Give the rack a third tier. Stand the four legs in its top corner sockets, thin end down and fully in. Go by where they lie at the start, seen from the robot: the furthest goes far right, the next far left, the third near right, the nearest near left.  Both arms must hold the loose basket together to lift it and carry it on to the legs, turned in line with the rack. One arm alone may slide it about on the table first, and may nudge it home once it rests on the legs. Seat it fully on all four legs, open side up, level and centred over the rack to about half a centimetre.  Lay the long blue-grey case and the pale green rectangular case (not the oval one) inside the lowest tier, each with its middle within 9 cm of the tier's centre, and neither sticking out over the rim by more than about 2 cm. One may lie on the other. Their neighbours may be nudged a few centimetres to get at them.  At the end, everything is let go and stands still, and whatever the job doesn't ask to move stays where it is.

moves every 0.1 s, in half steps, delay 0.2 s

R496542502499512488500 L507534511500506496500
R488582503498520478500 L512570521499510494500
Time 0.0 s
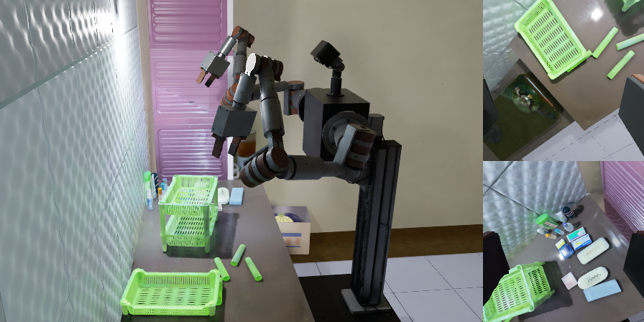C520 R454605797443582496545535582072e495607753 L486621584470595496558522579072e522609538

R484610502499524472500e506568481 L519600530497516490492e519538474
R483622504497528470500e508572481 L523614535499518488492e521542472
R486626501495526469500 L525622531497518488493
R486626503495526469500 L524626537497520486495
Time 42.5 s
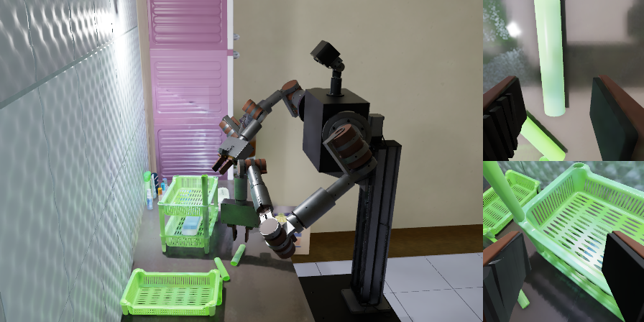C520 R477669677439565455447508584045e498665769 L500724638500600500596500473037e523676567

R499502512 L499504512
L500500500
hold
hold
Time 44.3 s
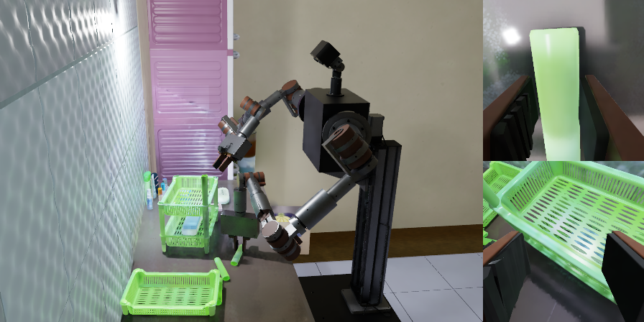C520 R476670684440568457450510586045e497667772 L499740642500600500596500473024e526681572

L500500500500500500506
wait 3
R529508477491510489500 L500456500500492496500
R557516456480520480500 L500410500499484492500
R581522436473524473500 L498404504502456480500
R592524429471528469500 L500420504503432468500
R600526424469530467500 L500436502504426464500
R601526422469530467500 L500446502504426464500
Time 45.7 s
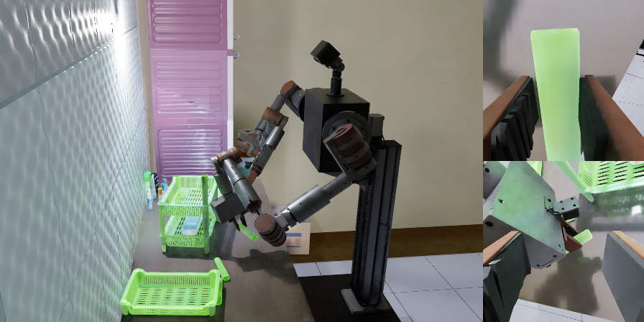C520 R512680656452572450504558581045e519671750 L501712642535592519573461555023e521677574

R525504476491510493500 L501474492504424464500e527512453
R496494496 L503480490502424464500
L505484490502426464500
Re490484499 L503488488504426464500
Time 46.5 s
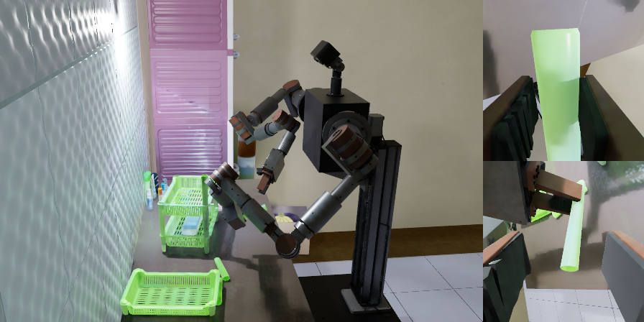C520 R519681650453572448513564576045e510654747 L501704640532570563465447577023e537686558

L505502486503440470500
L505504488502450476500
Re492484501 L505504492499474488500
Re492484501 L504502496e509496489
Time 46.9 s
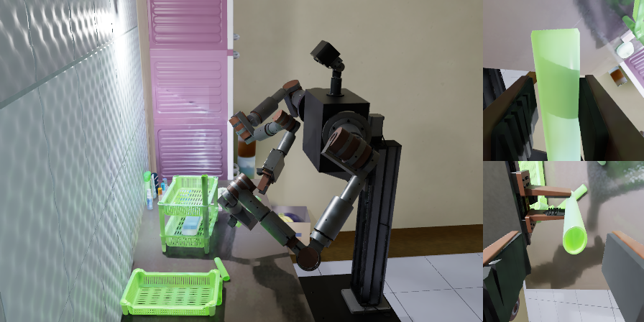C520 R519681650453572448513564576045e510654747 L501703637514563576422460548023e551691550

hold
hold
hold
hold
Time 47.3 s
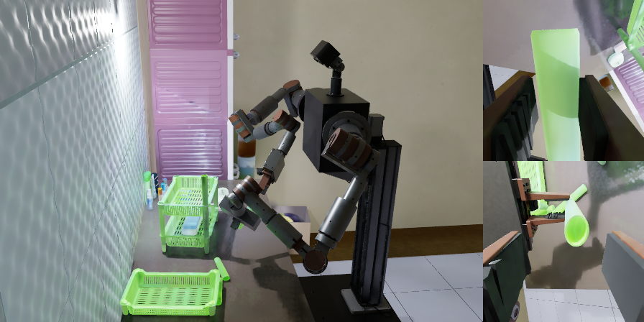C520 R519681650453572448513564576045e509653747 L502704636510563577417463542023e555692548

R481524494500500496500
R465548488499500490500
R463554484499500492500
R470548477
R483526486500500498460
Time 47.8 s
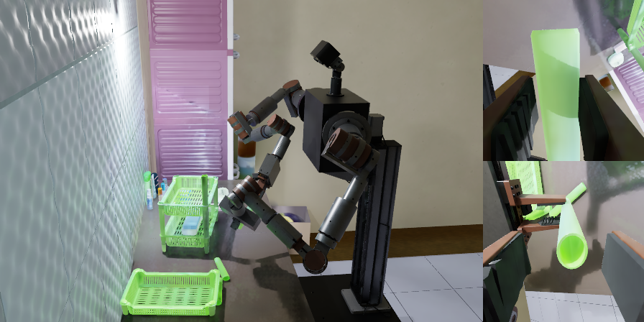C520 R514687648456573448515564576045e507655750 L502704636510563577417463542023e555692548

R496508498500500500460
R500500500500500500476
R502500500500500500481
R500500500500500500482
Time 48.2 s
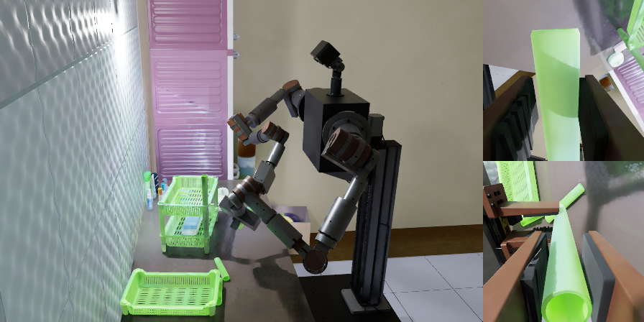C520 R510692646456574448517563576019e507657751 L502704636510563577417463542023e555692548

R500500500500500500482
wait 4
L500500500500500500519
L500500500500500500519
L498500500500500500506
hold
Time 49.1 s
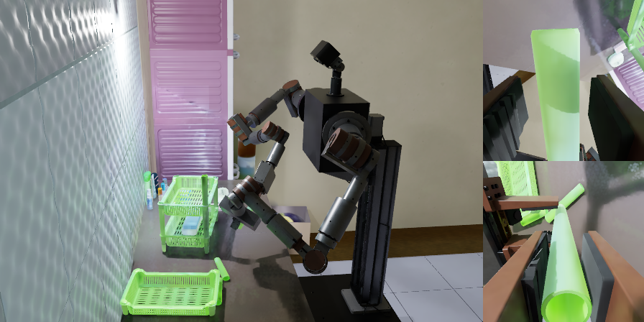C520 R510692646456574448517563576019e507657751 L502704636510563577417463542042e555691547

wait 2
L493482469500510504500
L486462440497520510500
R483486526503504488490 L475482449492542523500
R469470551506510479490 L473512471487562533500
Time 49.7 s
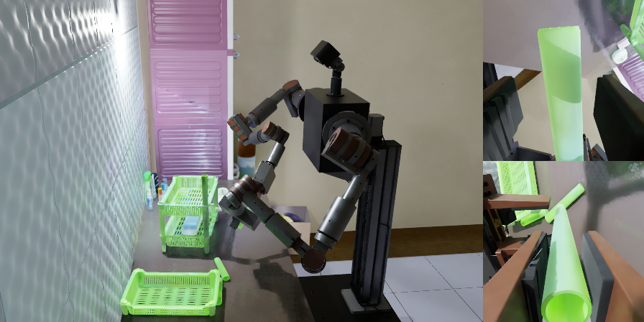C520 R510692646456574448517563576019e507657752 L502701632514564576421461547042e552689547

R449456569507514471490 L471526487486568535500
R445450581508514467490 L471530491486570535500
R439446588508516465490 L473532493484568535500
R439446588508516463490 L473532493484568537500
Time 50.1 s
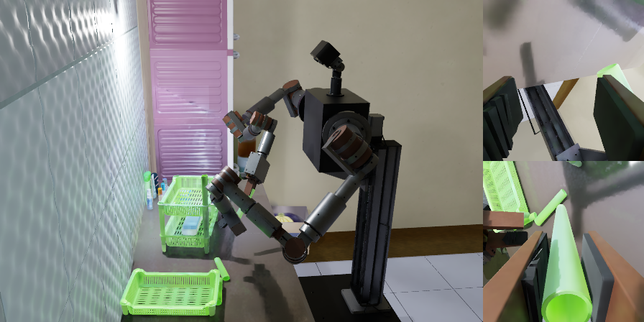C520 R503685660469584455535553577019e500654758 L496705625529577557468452582042e537681551

R439446586508516463490 L473532493484568535500
R439446588508516465490 L473534493484570535500
R439444588508516465490 L473534491486570535500
R439444588508516463490e479482530 L473534491486568535500
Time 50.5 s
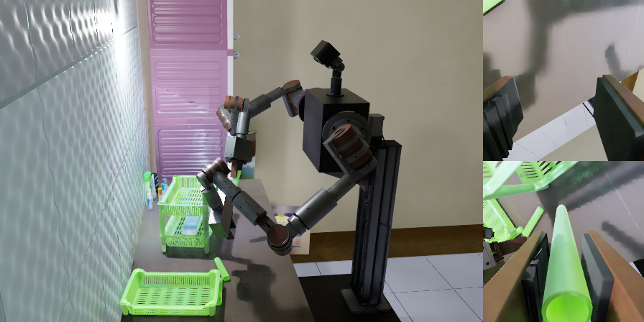C520 R491673679490593464556535575019e492650768 L490712623529590531527461588042e527676558

R440444588508516463490e481480524 L473534491484568535500
R443444587508516463490 L473534491484570535500
R445450583508514465490 L475532491487564533495
R446454579506514466490 L479530492487556529495
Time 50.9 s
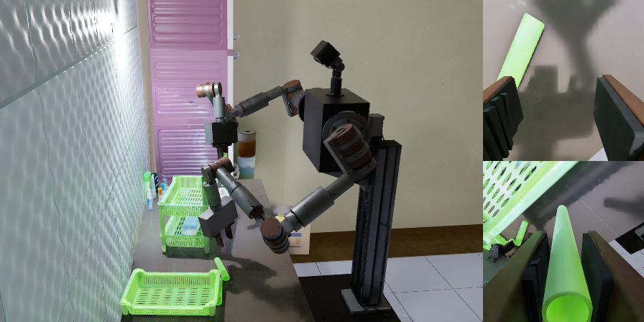C520 R479662698513595471571512569019e486645775 L484720621514599509576483563042e524673561

R455490562504510478490 L483524492488546523500
R467524545503506490490 L485520494490540521500
R484522522 L492512497495522512500
R495508508 L500504498
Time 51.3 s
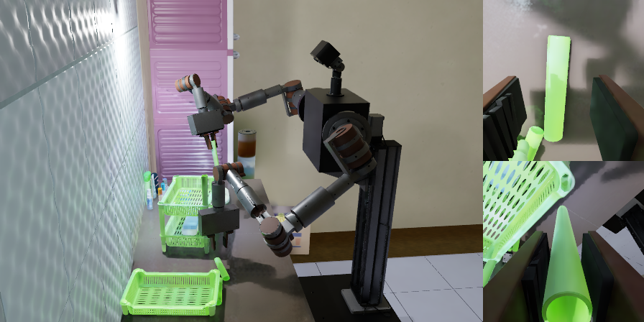C520 R470658711526593472577498564019e483640780 L479724620498600500594502535038e523672560

hold
hold
R500508504500506500490 L502526496
R501516508502512502490 L505552492
R499518508502508500490 L505554492
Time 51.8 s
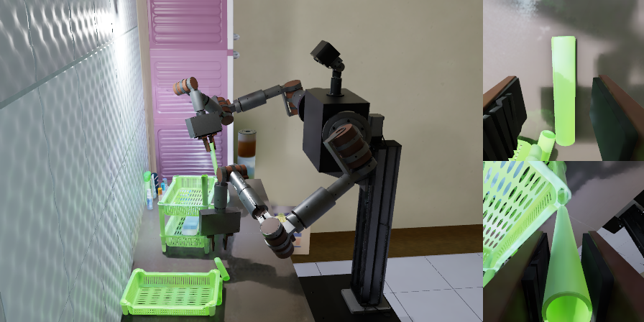C520 R470661713526592473578496562019e482642783 L479727620494600499596506529037e525673559

R495518508 L503544494
R495514506e494498521 L502532498
R498510504e494494523 L502524498
R498506504 L500520498
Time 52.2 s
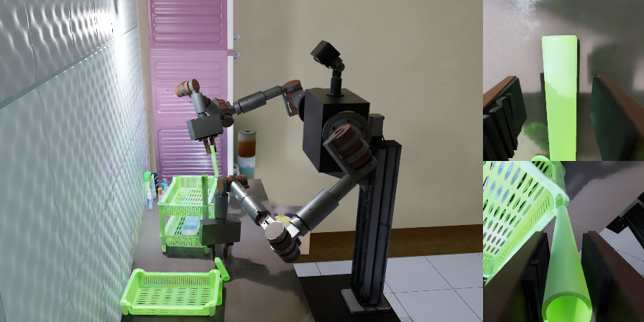C520 R469665714526593472580496560019e482644785 L480736619494600499595506529037e528676558

L498520500
L500512500500500500481
L500504498500500500481
L500502498500500500494
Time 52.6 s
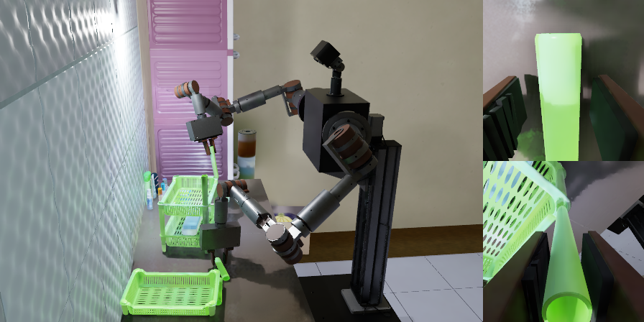C520 R469665714525593472580496560019e482644787 L479740619494600498595506529031e529677558

L500500500500500500495
L500500500500502500495
hold
L500500500500500500506
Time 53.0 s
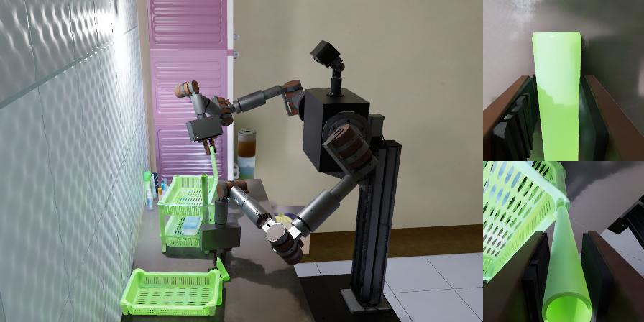C520 R469665714525593472580496560019e482644787 L479740619494600498596506529023e529677558

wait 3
R496504504
R491508509498500500490
R493506509
R495504508
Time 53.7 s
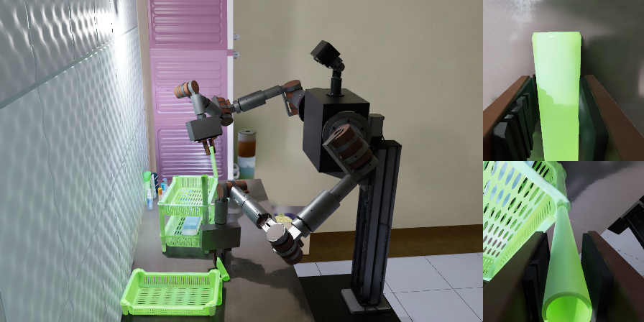C520 R468665715525593472580496560019e482644787 L479740619494600499596506529023e529677558

R495502506502500502490
R498502504e495486512
R507498491513500511490e497470492
R514496481524500519490
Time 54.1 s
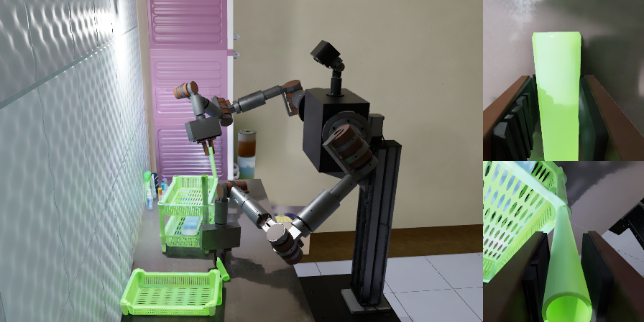C520 R468666716525593472580497560019e481644788 L479740619494600499596506529023e529677558

R523496472524498521490
R525498470524498521490
R514500481515498514490
R505498492
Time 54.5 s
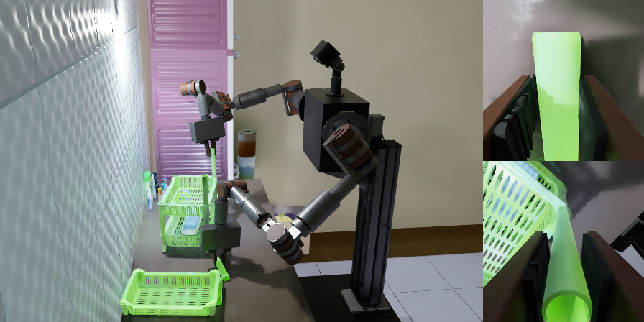C520 R470667712511599489581498558019e482638783 L479740619494600499596506529023e529677558

hold
hold
hold
hold
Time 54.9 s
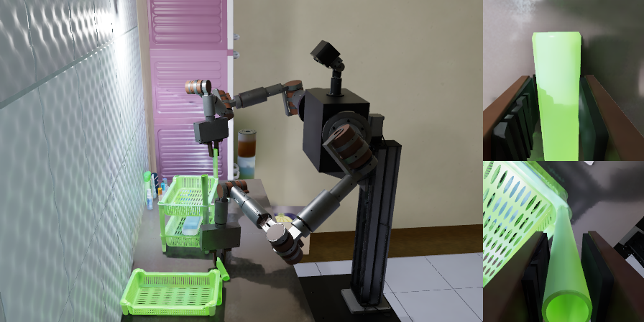C520 R472666711509599491580498560019e483636779 L479740619494600499596506529023e529677558

hold
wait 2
R505506494504502502490 L502456502503494494500
R507512491508502505490 L504410502505488490500
R505512494506500503490 L503402508511462475500
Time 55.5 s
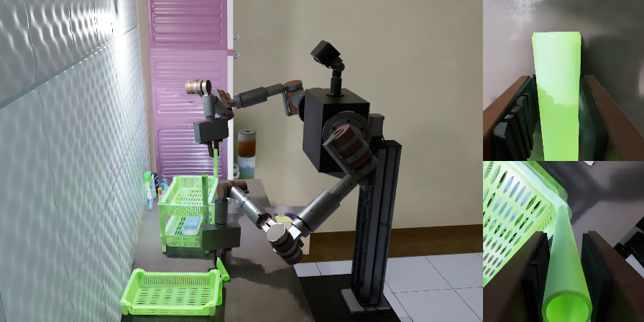C520 R472666711508599492581498559019e483636779 L480739618496600498595504530023e528677558

R502508496 L513414513515440455500
R500504500500500500527e495490510 L514426518517436452500
R500500500500500500527e495486512 L514438518519436452500
R500456498502496504516 L514444516519436450500
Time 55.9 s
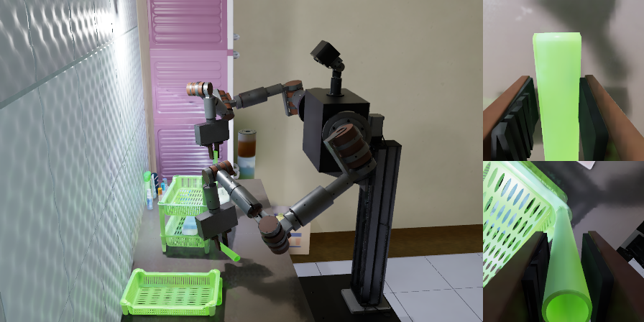C520 R472669710507600495581498559024e483635777 L483721620519598509579479558023e522671561

R501414490501492508500 L514442516517436452500
R524432442501470530500 L514442516517436452500
R549466399503448551500 L514442516519436450500
R562488384504440555500 L515444514517436450500
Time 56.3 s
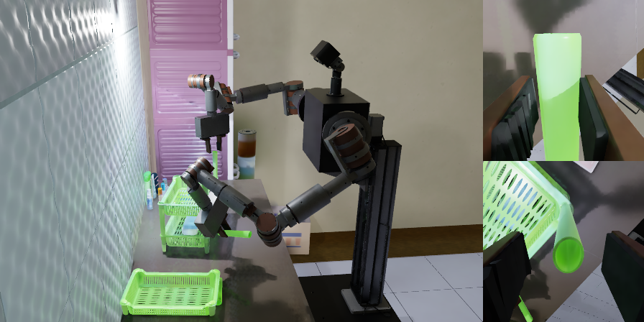C520 R473659707500600496577503563045e484627775 L487708624543583537530449581023e521670561

R563494382504440555500 L515446512517436450500
R562498386506440557500 L515444512517436452500
R560498390506438559500 L515446510517436452500e573530437
R554502403504438557500e539502450 L513452507517440455500e579528438
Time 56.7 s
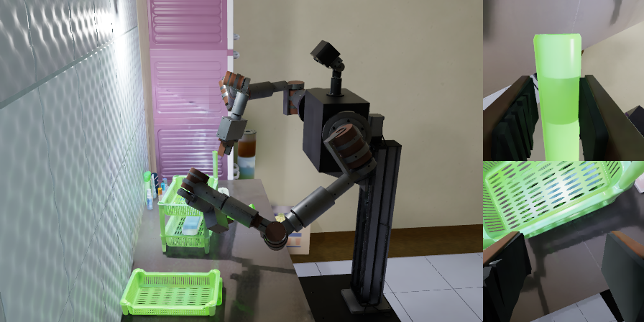C520 R484656684464593491538524589045e492620759 L490696627544558568468439573023e528674554

R547506412504438557500e530510465 L516456504515446457500
R542512426504438557500 L514464503512456465500
R537512435506440557500 L510472503509464471500
R530516445506440557500 L506486503506482485500
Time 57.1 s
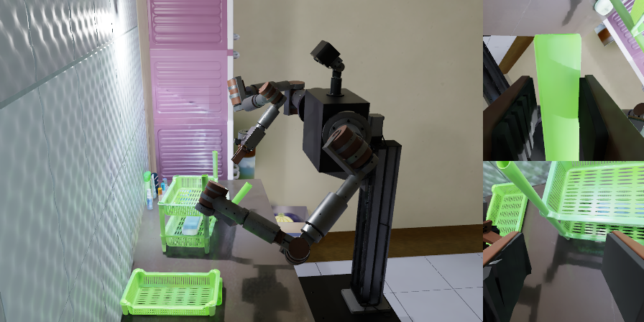C520 R494657663437571469482525595045e499618750 L492685630525537589424451542023e543680543

R527516451504438559500 L504498498
R520520462504440559500e475524530
R517522468506440557500e468532539
R517528474506442555500
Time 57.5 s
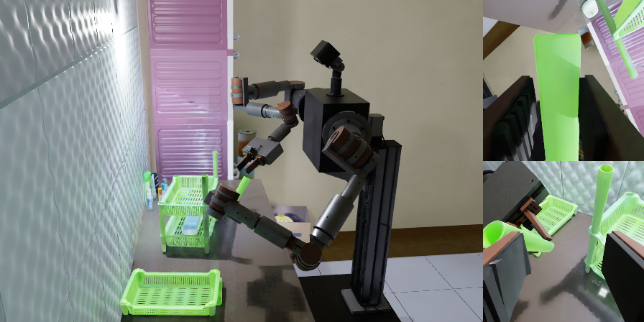C520 R502659650433542439434503575045e498618751 L493682630518532593415458531023e550682540

R510524479504444555500
R508522485505452547500e467516551
R505518488504460539500e471526547
R500512496502480518500
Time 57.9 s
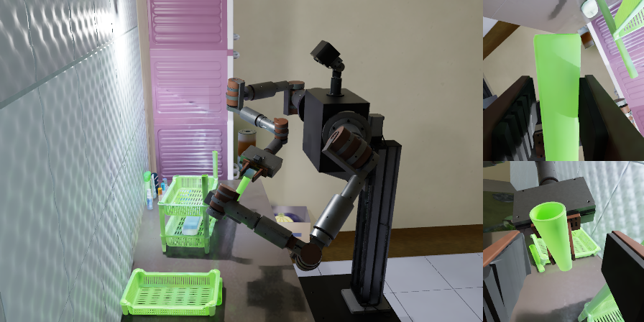C520 R506663642456519412414465536045e491621761 L493682630518532593415458531023e550682540

R496504502
hold
hold
hold
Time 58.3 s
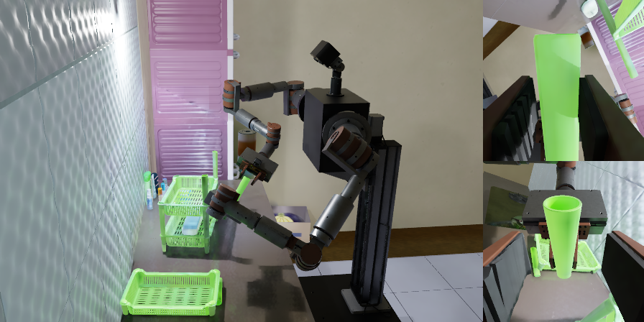C520 R505665642462516409414457528045e489624765 L493682630518532593415458531023e550682540

R492504477496506498500
R483508452494512497500
R485510448498508498500
R485508452e516548484
R491504473500502500460e506544499
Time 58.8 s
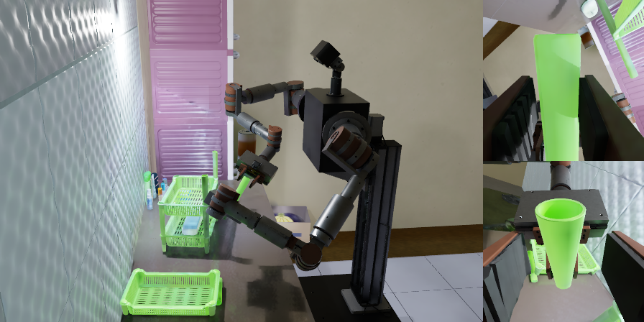C520 R503666636458515411415459533045e491627761 L493682630518532593415458531023e550682540

R496506496498502498460
R500500500498500500473
R500500500500500498474
R500500500500500498475
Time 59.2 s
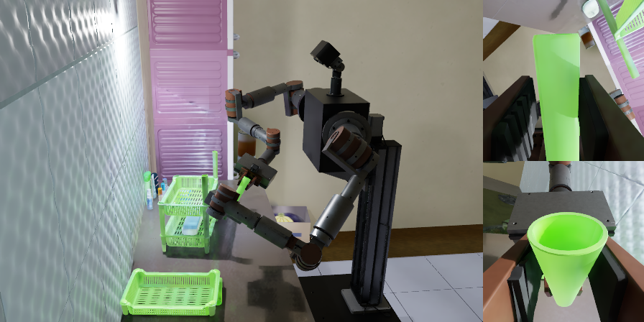C520 R502666631457515411416459534026e493633759 L493683630518532593415458531023e550682540

hold
hold
hold
hold
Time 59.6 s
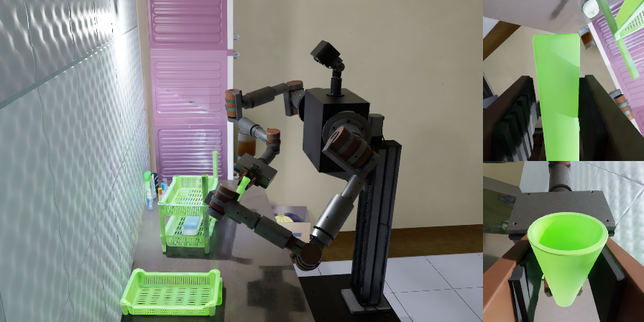C520 R502666631457515411415459534026e493633759 L493683630518532593415458531023e550682540

hold
L500500500500500500519
L500500500500500500519
L500500500500500500506
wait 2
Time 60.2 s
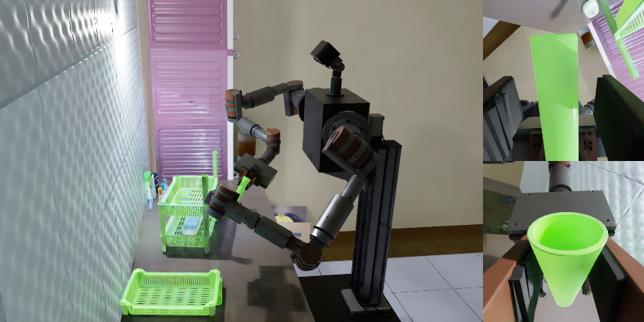C520 R502666631457515411415460534026e493633759 L493682630518532593415458531042e550681539

hold
L492490463500502504500
L482480424497506506500
R479488530498510484490 L465500416496528522500
R457476562496520465490e473522551 L454524423494552540500
R439466582493528455490e467528569 L446530438491558543500
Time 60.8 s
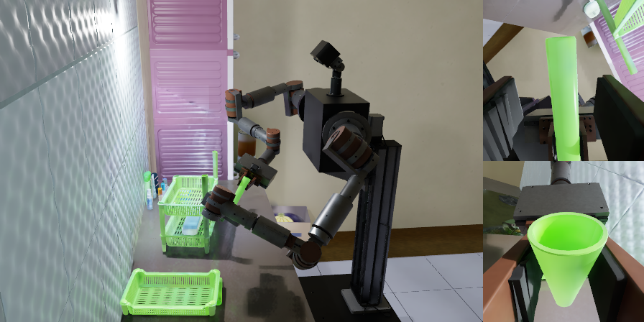C520 R501666632456516411415462535026e492633761 L491682620523534591420454537042e546678539

R432466593491532449490 L448532444491558545500
R426462591491532449490 L449534446491558545506
R419462586491532451490 L450536444491558545506
R402464568491528455490e477506564 L450538442489558545500
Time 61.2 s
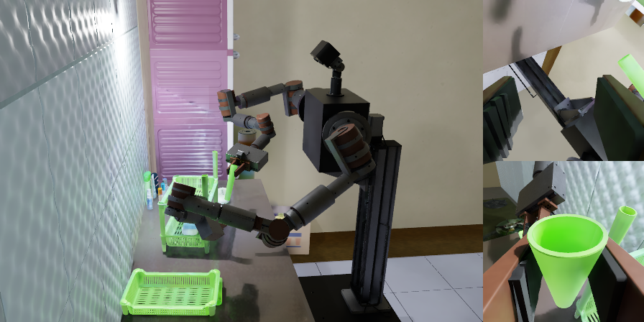C520 R489660650447528420416493554026e486636773 L481690605544551574462436567044e525665550

R392470551492526457490e484512555 L450538442489558545500
R383482522493522467490 L450538442489558545500
R380488497494516477490 L450538442489558545500
R382498476497510486490 L450540440487558545506
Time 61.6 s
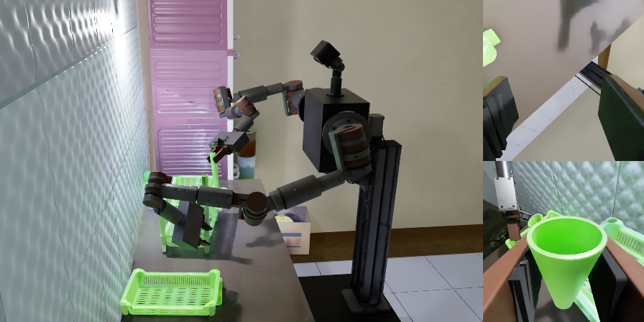C520 R469653662443542429431522569026e482635784 L471699592550572548519437576048e511651562

R386502458499504494490e512516465 L450540440487560545506
R389506450e519520450 L452542441489560543500
R395510445 L452542439489558543500
R401512447 L454542439489558543500e539524438
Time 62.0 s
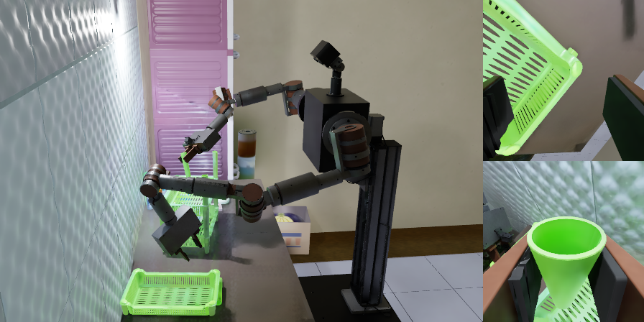C520 R442653657442546433437528573026e482636782 L459707580536591521569459559053e509648564

R408512452 L456542437491558543500e547526431
R436528477 L462538442492550539505
R458546502e514528481 L465534448492544535505
R479532506e509526493 L472530459493538529500
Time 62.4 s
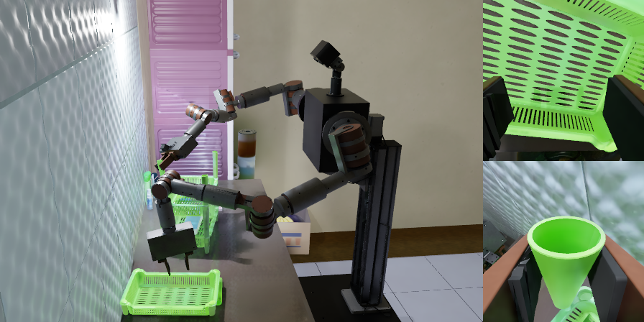C520 R421656646443546432437529572026e487636770 L447717566506600504598494519057e518653552

R496512502 L479526466494530523500
L490514481497516512500
L501504492
hold
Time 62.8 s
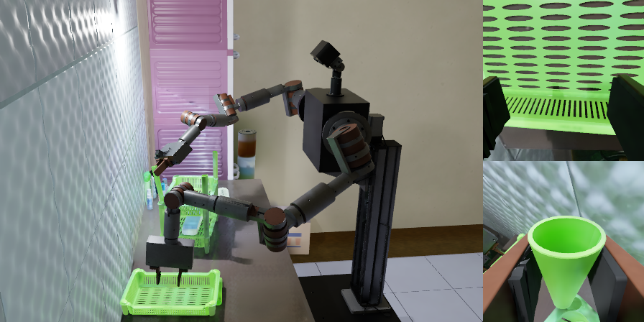C520 R418661647443547433438529573026e488639768 L442722559489599500599511497058e525657544

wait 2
R500500500502502500490 L499528492
R500500502502504502490 L500556484
R498506504 L503562474
R495516506 L505558468500498498500
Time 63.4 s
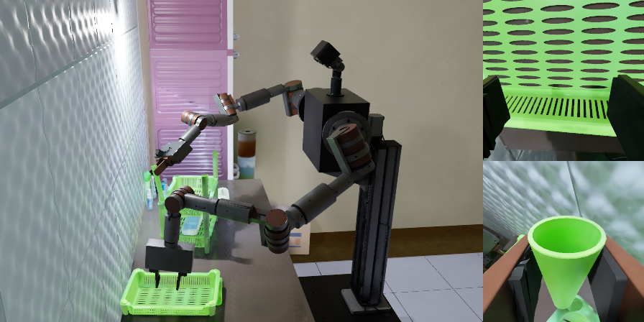C520 R418660647442547433439529574026e488639768 L442727558488599501599512497058e526659544

R495516506 L507536456500496498500
R498512504 L507516448500494498500
R498506504 L508504447500494500500
L508500443500494500500
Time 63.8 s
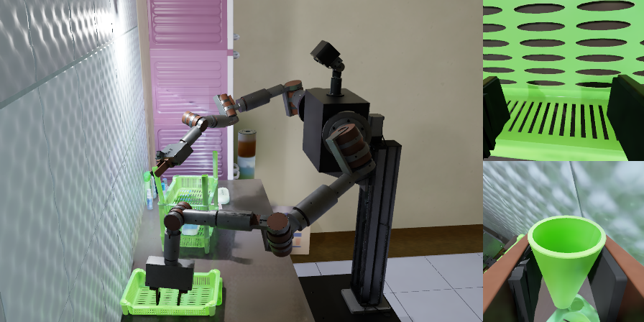C520 R419662647442546433438529573026e489639768 L442735551489599501599511498058e527661544

L508498443500494500500
L508500445500494500500
L505500468
L503500490
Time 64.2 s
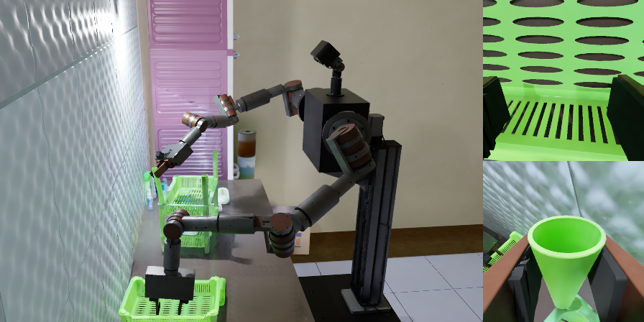C520 R419663647442547433438528573026e488640768 L445736538490599500599510503058e529660541

hold
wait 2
R497504506 L500462516
R493504513500502500490 L501422532
R493508511 L524430561
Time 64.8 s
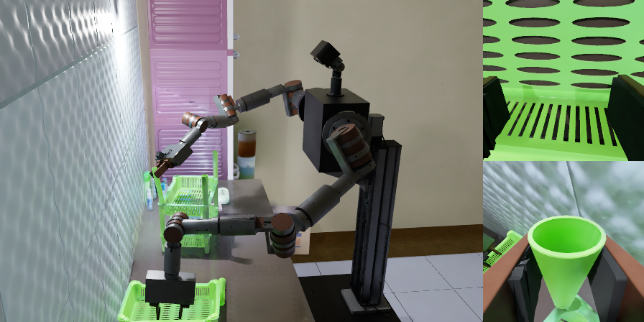C520 R418663647442547433438528573026e488640768 L445734536490600500599510504058e530659539

R495510506 L552452582500502500500
R495508506 L571480590498504496490
R493504507 L577496592498502496490
R495500506502500502490 L581504593500502496491
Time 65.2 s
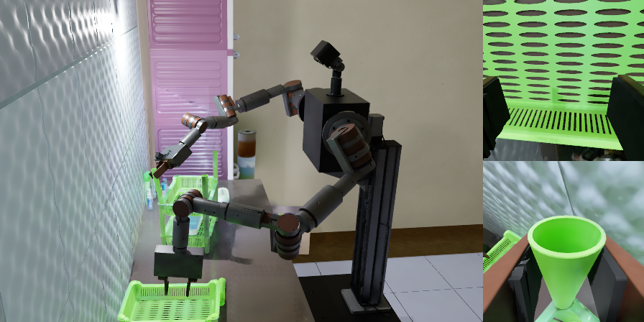C520 R417665649441547434439528574026e488641770 L454721553490600500599510503052e534659535

L581506595500504496493
R507500491513500511490 L579510593501504494493
R516500480524500521490 L577512591501506494494
R525496470526498523490 L566518577501506492500
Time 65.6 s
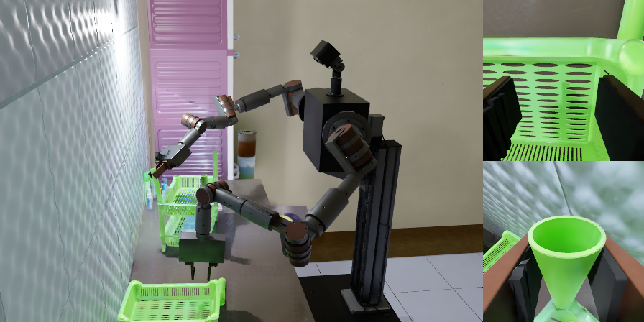C520 R416665650440547435439526575026e488640769 L469722571493600500600507502042e539663533

R527498469524500521490 L556524564501506490500
R516498480513500511490 L528516535499504494500
R509496489 L507504511
R502500498 Le499492494
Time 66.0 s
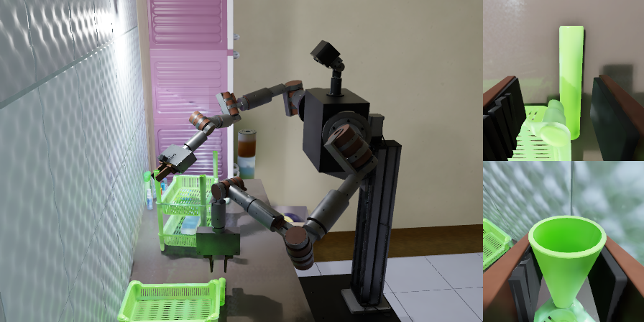C520 R420665645433548443437503577026e491636762 L482725585499600500600501499038e540667536

Le501492494
hold
hold
hold
